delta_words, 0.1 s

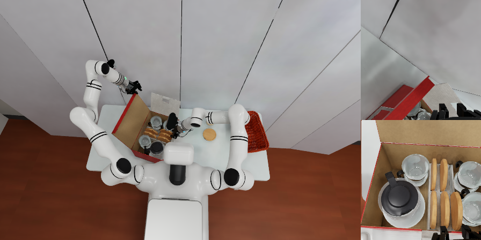R -39 1179 512, -38 91 16, 25 -7 97, 27. L -234 964 681, 32 90 29, 78 -42 47, 22. Camera 1355, 1 89 46, 100 -1 0

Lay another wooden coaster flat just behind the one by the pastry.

R left 35 down 27 near 12 tipnear 4 cw 5 tipright 2 open 1 L right 0 tipaway 0 open 1
